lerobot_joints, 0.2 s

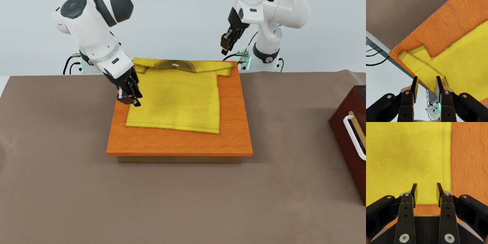R joints 54 -15 -31 -133 12 129 -65, 451 -158 189, 2 32 -95, 99 -13 -2, 34. L joints -40 -42 -3 -148 -12 111 -84, 255 157 228, -4 -18 -98, 76 -64 9, 34. Camera 1051 -40 870, -59 3 -80, 4 100 1
{"right_j1.pos": 54.4, "right_j2.pos": -14.8, "right_j3.pos": -30.9, "right_j4.pos": -132.8, "right_j5.pos": 12.0, "right_j6.pos": 129.4, "right_j7.pos": -64.9, "right_grip.pos": 38, "left_j1.pos": -39.5, "left_j2.pos": -41.7, "left_j3.pos": -2.8, "left_j4.pos": -147.9, "left_j5.pos": -11.8, "left_j6.pos": 111.2, "left_j7.pos": -83.8, "left_grip.pos": 38}

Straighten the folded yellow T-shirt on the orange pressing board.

{"right_j1.pos": 57.0, "right_j2.pos": -5.2, "right_j3.pos": -31.9, "right_j4.pos": -126.2, "right_j5.pos": 18.5, "right_j6.pos": 132.2, "right_j7.pos": -68.4, "right_grip.pos": 39, "left_j1.pos": -41.7, "left_j2.pos": -35.6, "left_j3.pos": -3.2, "left_j4.pos": -143.5, "left_j5.pos": -8.1, "left_j6.pos": 110.7, "left_j7.pos": -75.8, "left_grip.pos": 39}
